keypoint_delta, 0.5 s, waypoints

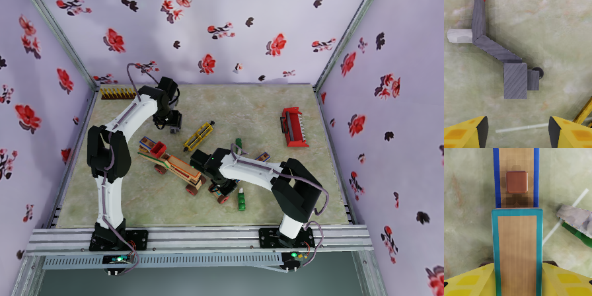R 32 856 309, 16 98 11, 64 -1 -77, 31. L -200 822 569, 3 97 24, 99 0 -12, 48. Camera 912, 2 88 48, 100 -2 0

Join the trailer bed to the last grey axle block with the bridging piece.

R502499501482500511503501486 L508506509523500497476500503
